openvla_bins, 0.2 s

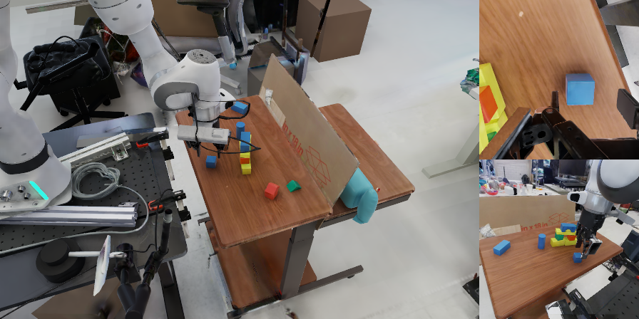R -96 -17 1086, -1 68 74, -99 -9 6, 61. Camera 837, -1 -68 -73

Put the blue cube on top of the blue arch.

128 128 128 128 129 127 174
